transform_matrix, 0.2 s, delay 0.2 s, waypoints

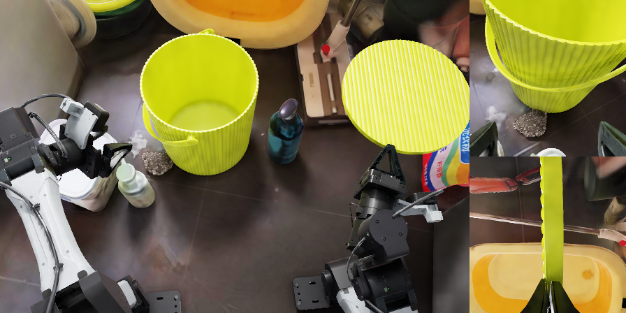R 197 -295 329, 90 -43 5, 6 0 -100, 5. L 303 221 274, 54 -62 -56, -70 -71 11, 70. Camera -102 19 1032, 41 -4 -91, -10 -100 0
right matrix: -0.431 0.058 0.900 0.197 -0.902 -0.002 -0.432 -0.295 -0.024 -0.998 0.053 0.329; gripper: 0.005
left matrix: 0.461 -0.701 0.544 0.303 -0.334 -0.705 -0.625 0.221 0.822 0.106 -0.560 0.274; gripper: 0.070

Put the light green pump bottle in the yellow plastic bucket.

right matrix: -0.436 0.010 0.900 0.198 -0.900 -0.024 -0.436 -0.296 0.017 -1.000 0.019 0.321; gripper: 0.000
left matrix: 0.715 -0.350 0.605 0.282 -0.187 -0.930 -0.317 0.229 0.674 0.114 -0.730 0.250
